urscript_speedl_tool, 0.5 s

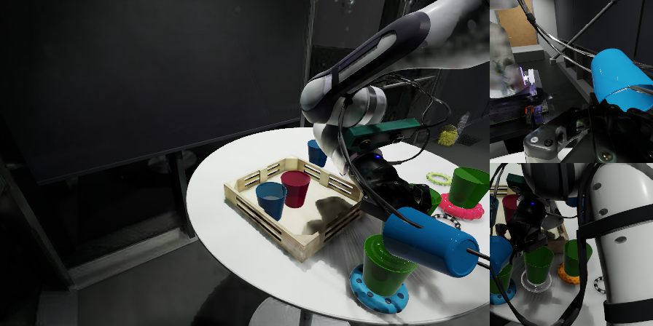R 268 285 280, 19 12 -97, -98 4 -19, 5. Camera 448, -2 49 87, 100 4 0

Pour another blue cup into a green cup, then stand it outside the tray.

speedl(in_tool([0.030, -0.073, -0.097, -0.04, -0.47, 0.01]), a=5)
rq_move(255)
